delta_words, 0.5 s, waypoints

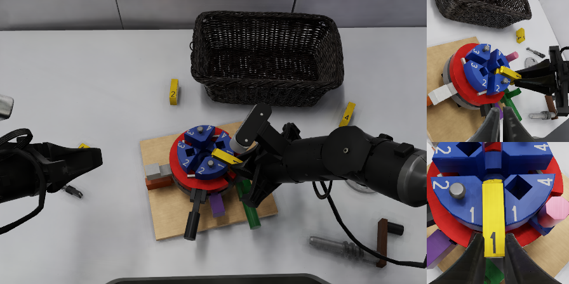R 49 580 288, -56 76 32, 50 1 87, 14. L -152 457 238, 72 49 49, 67 -66 -34, 0. Camera 698, 1 87 50, 100 -1 0

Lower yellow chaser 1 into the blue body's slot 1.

R right 3 down 10 cw 1 close 14 L right 0 tipaway 0
